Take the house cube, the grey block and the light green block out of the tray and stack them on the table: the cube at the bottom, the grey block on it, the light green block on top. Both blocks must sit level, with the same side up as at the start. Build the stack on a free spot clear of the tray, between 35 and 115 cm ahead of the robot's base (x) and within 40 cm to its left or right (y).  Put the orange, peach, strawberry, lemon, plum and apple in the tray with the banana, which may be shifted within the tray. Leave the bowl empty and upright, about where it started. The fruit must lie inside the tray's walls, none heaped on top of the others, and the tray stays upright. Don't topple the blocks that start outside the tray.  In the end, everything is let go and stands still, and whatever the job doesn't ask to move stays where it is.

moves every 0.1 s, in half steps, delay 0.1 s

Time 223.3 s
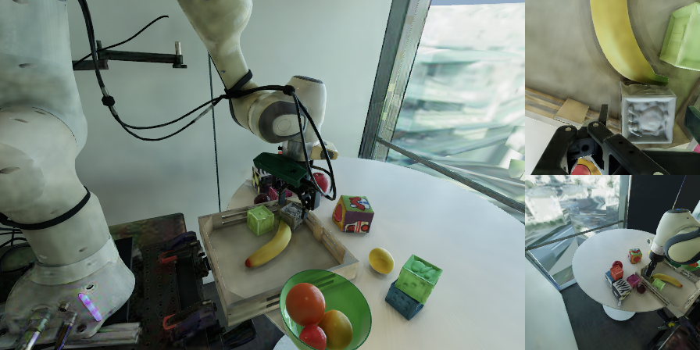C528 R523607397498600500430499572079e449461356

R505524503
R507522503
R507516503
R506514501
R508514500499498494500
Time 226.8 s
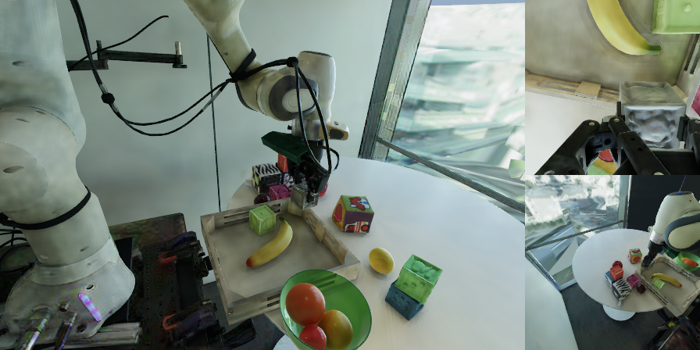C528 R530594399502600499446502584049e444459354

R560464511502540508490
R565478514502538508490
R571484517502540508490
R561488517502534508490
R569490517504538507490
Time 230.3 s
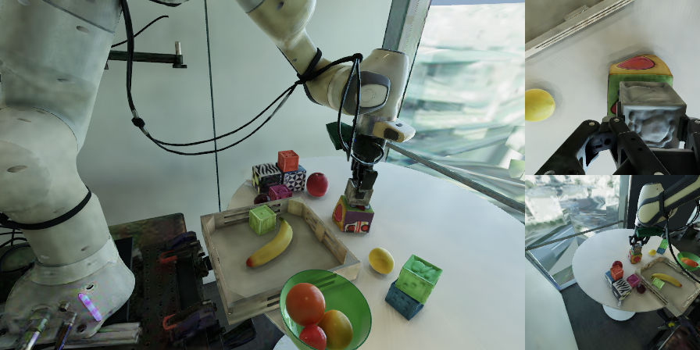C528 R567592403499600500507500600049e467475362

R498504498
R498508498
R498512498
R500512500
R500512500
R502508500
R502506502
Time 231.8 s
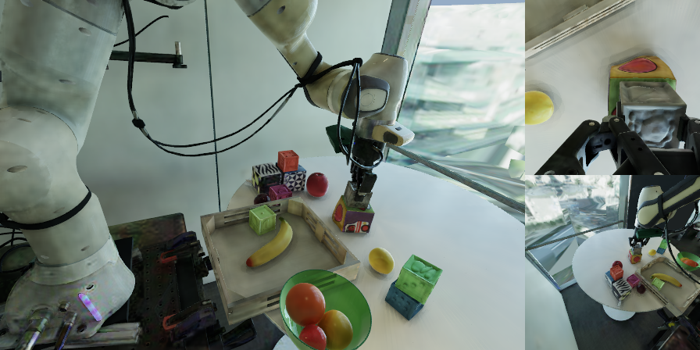C528 R567594403499600500507500600049e468475362

R498500500500500500531
R498500498500500500531
R496500499500500500524
R496500499500500500515
R496500499500500500506
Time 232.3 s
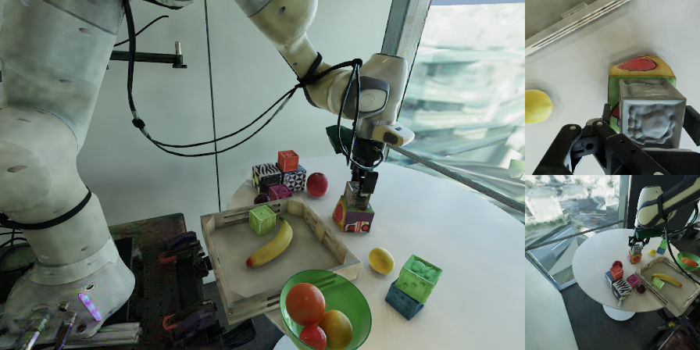C528 R568595403500600500507500600077e468475362

hold
hold
hold
hold
hold
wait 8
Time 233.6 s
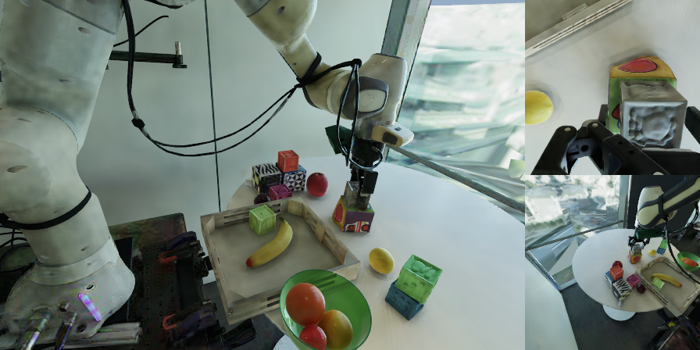C528 R567595403500600500507500600080e468475362

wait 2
R498486498
R496470499
R485448497500502500500
R472432494500506502500
R441438491498516502500
R415450488499526504500
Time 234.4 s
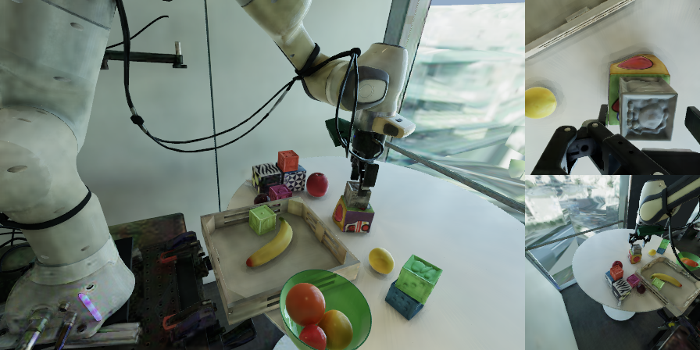C528 R567590403501600501507499600080e466473361

R413468487497528505500
R404484484497532503500
R402494481498538502500
R406500482498538500500
R403502480500540498500
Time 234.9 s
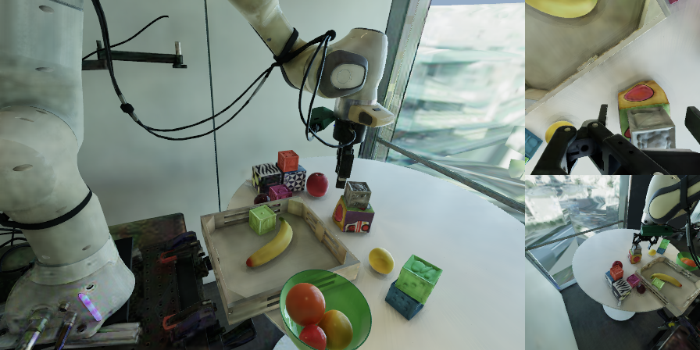C528 R551584401499600500525500597080e454464358

R402504483500542498500
R406502482500542498500
R404504482500542498500
R404506484500542498500
R409506485500542498500
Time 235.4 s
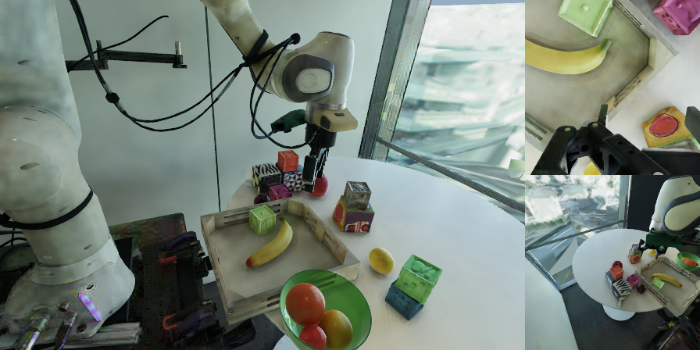C528 R534586399499600500547500588080e443458354

R409510485500542498506
R409512485499542496506
R413512487499540496500
R415520488499542496500
R420522489499540496500
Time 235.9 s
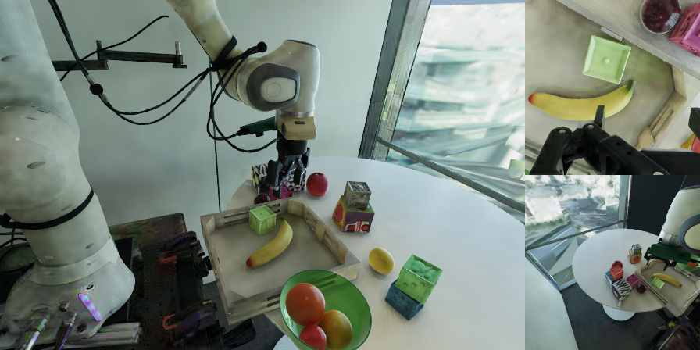C528 R516590396498600500567501574086e433455351

R428524491499536496500
R452514496499526496500
R467514499499520496500
R478514501499516496500
R484518502500514498500
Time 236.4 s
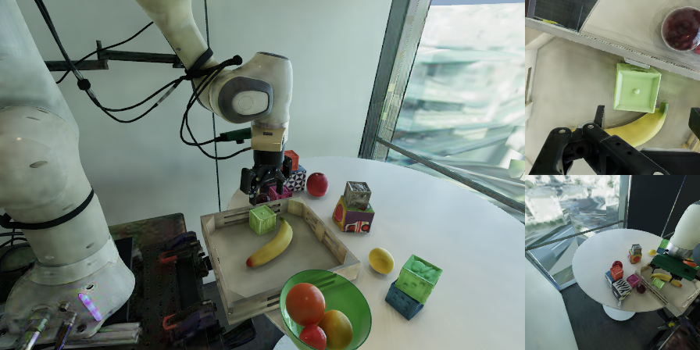C528 R504596394499600500579501561086e428454349

R486518503500512498500
R491514504500510498500
R496514509500508498500
R500514510500506498500
R505516511500506498500
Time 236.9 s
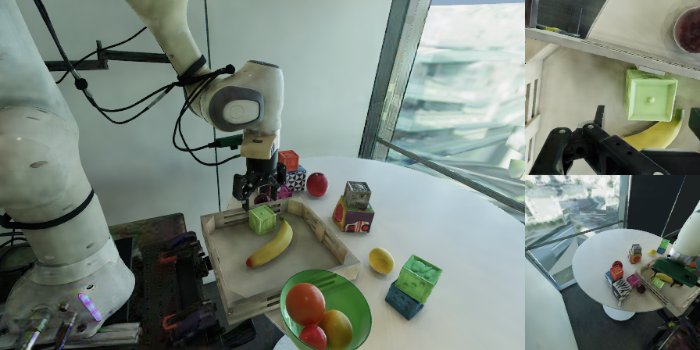C528 R500599393499600500582501558086e427454349

R507518511
R509518512
R509514512
R511508514
R511506514
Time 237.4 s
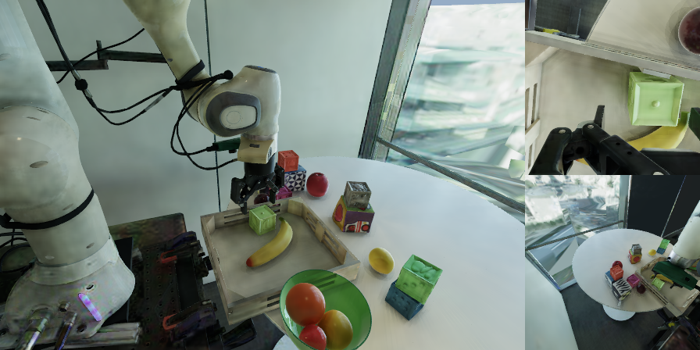C528 R499601393500600500583500556086e428454349

R511504514
R511502514
R511502512
R512502510
R511502506
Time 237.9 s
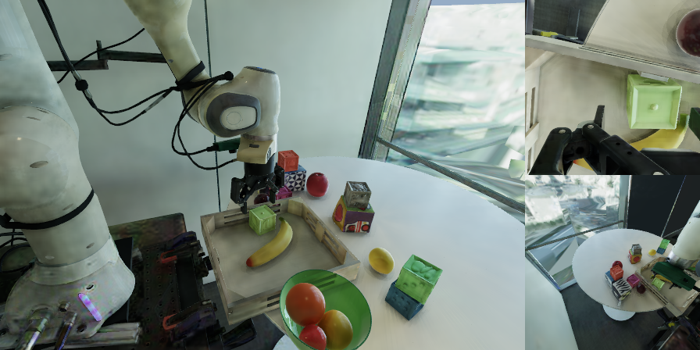C528 R499602394500600500583500555086e429454350

R509500502
hold
hold
R499498496
R497498497
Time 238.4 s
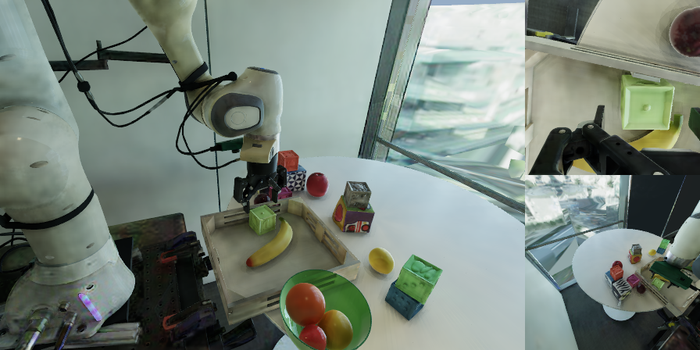C528 R501602395500600500583500555086e431455351

R497498497
R497498497
R497498497
R497498497
R497498497
R497498497
R497498497
R499498496
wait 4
R502508498
R504520499
R506532501
R509542502
R509546504
R509546504
R511542506
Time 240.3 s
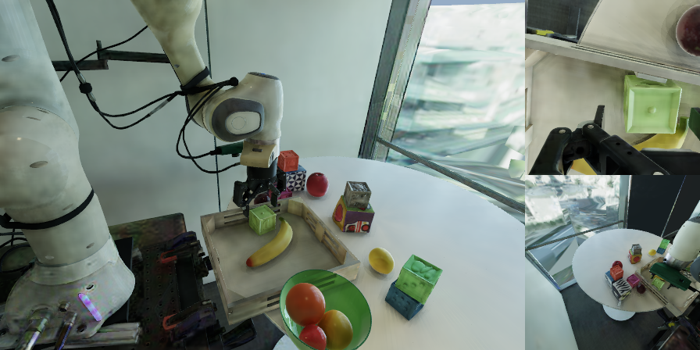C528 R501605394499600499583501555086e433455352

R511538506
R511534506
R512532508
R512530508
R512526508
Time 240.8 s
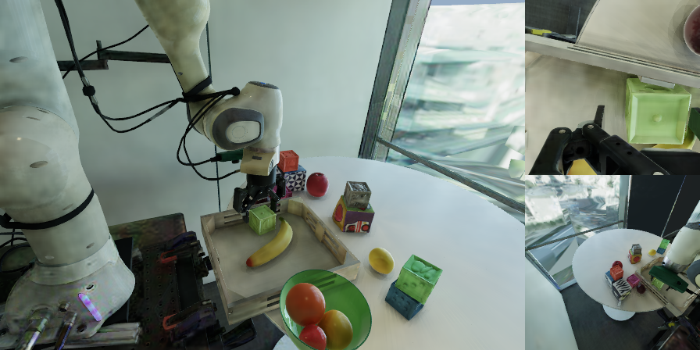C528 R500610394499600499583501555086e437457354

R512520508
R512516508
R514514507
R514514507502500498460
R514514507502500498460
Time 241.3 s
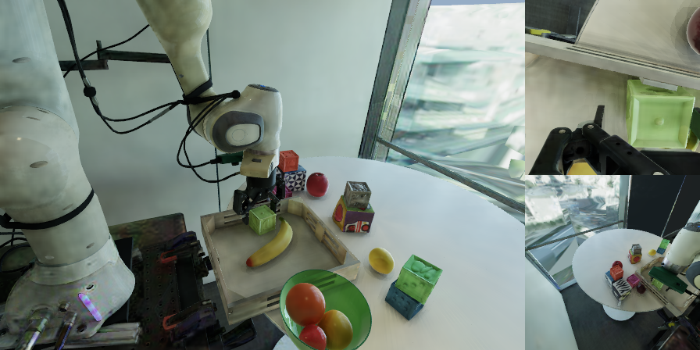C528 R500611394499600499583501555084e438457355

R510514506502500498460
R507510505502500500460
R505506503500500500460
R500502502500500500460
R500502502500500500460
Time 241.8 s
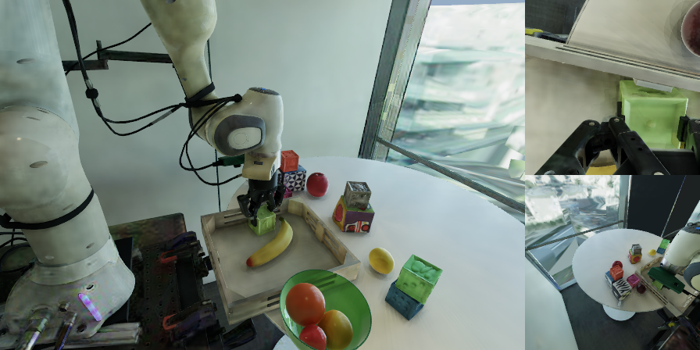C528 R502612395500600500583500555049e440458356

R500502500500500500460
R500502500500500500460
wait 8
R497488497
R494476493
R497446488500498500490
R500418484500494500490
R523386485500480500490
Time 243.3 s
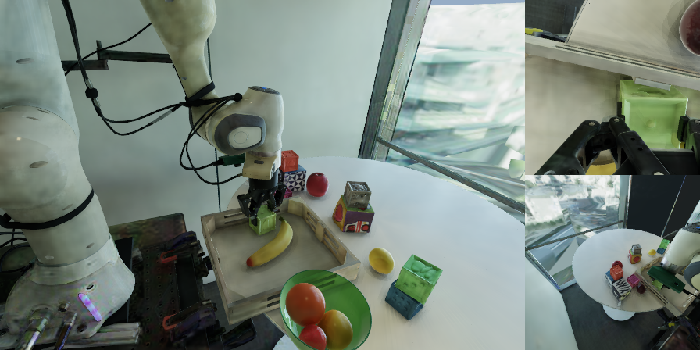C528 R502612395500600500583500555049e440458356

R546366488500466500490
R572366494500456500490
R590376500500450502490
R591402504500450502490
R586426510499454504490
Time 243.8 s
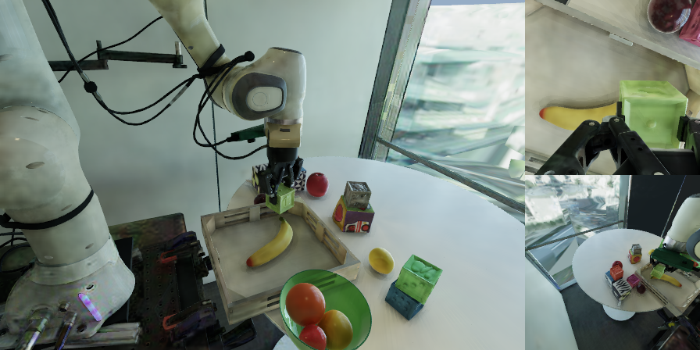C528 R516591394502600500571498571049e431455349

R579446513499456504490
R578458518499458506490
R580464519499458506490
R582466521499458506490
R585468522499458506490
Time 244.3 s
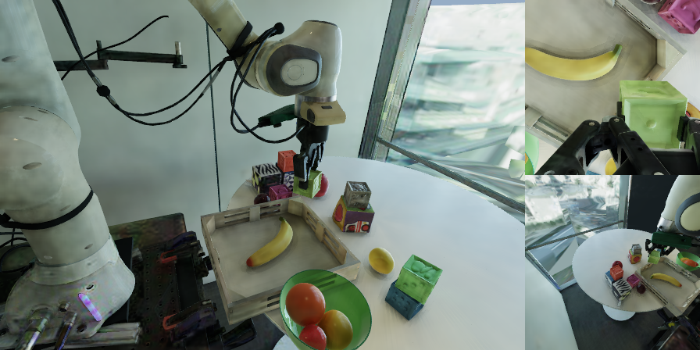C528 R532580395503600500551499586049e436456351

R588468526499458506490
R586468526501460506490
R588470528501460506490
R588472530501460506490
R585476530501460506490
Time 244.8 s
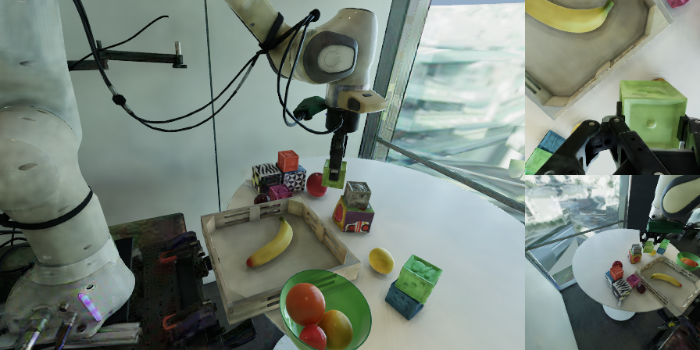C528 R549575397503600499531500595049e446460355

R581484531503464505490
R572492531504470507490
R562496531504474507490
R541496530504480507490
R527504529506486507490
